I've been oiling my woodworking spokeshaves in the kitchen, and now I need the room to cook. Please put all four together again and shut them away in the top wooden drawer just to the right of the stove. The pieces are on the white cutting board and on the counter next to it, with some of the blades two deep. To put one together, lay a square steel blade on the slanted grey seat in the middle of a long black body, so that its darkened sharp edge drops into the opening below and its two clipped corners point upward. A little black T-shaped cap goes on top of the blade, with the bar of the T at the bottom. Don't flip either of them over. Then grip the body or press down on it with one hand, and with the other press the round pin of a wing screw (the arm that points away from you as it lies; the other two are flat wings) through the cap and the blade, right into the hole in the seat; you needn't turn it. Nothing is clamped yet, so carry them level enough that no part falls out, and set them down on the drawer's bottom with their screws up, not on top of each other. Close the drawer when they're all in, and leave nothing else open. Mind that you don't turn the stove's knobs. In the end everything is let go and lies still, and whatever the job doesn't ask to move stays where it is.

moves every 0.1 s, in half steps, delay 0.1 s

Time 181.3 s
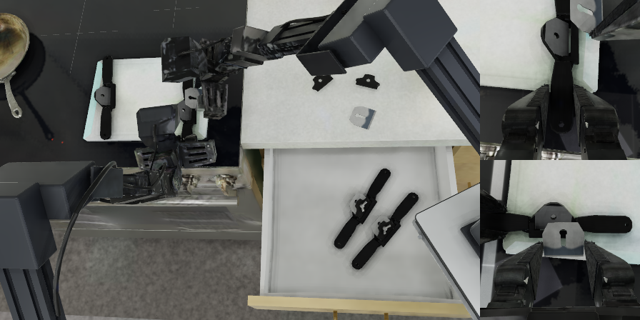C567 R441701357442581507494487599044 L437707342495569572600501506025

R473506496503496503500
R475504497
R479500497 L502498501500500500487
R485496500 L500500500498500499487
R487496499 L500498500500500500489
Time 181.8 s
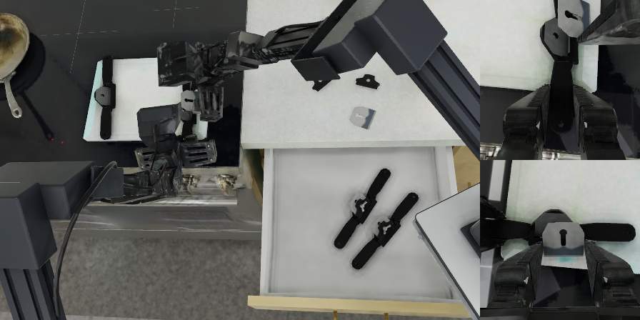C567 R439702357442581507493486599044 L438707342495569572600501506024

R487494499 L500498500500500500489
R487494499 L500498500500500500489
R492498498
R495498497
hold
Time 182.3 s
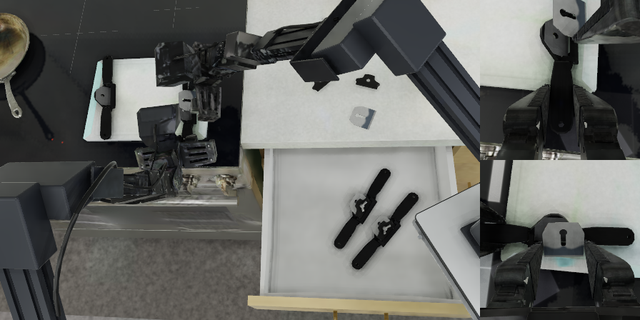C567 R438702357441580507493486599044 L438707342495569572600501506024

hold
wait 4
R488502497
R477502494502502501500
R468506487
R467506485502502501500
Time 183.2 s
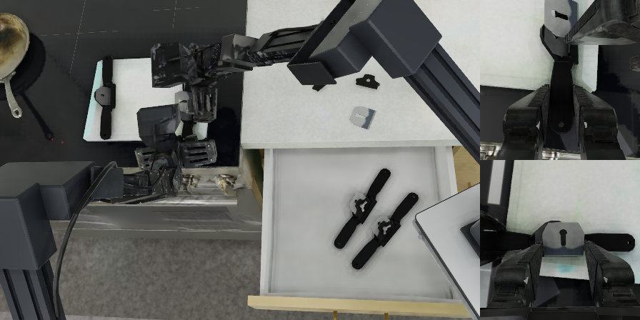C567 R434702356440580508494486599044 L438707342495569572600501506024

R479504493
R494506499
R503510503
R506514505
R506514505
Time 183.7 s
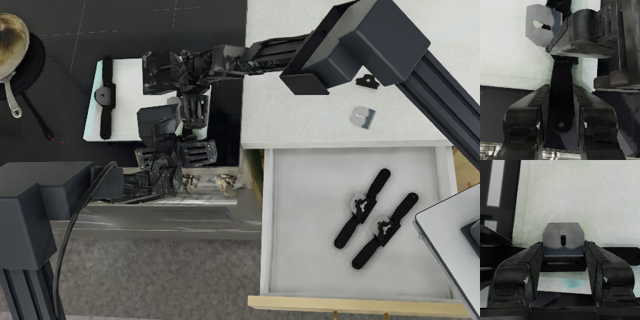C567 R431704354440580508494485599044 L438707342495569572600501506024

R507510503
R505504504
R507504503496502498500
R506506501492502498500
R506506496490500498500
